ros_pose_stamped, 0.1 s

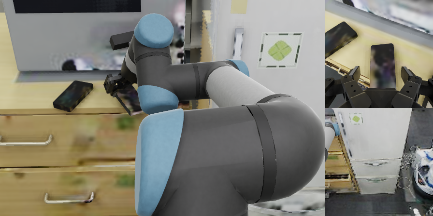R 766 357 96, 49 29 -82, 51 -86 0, 75. Camera -183 194 737, 80 6 -59, 8 -100 0
pose: {position: {x: 0.7665, y: 0.3571, z: 0.0959}, orientation: {x: -0.920, y: -0.255, z: -0.286, w: 0.079}}
gripper: {position: 0.0751}

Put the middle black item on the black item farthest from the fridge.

pose: {position: {x: 0.7759, y: 0.3567, z: 0.0771}, orientation: {x: -0.915, y: -0.267, z: -0.290, w: 0.082}}
gripper: {position: 0.0750}
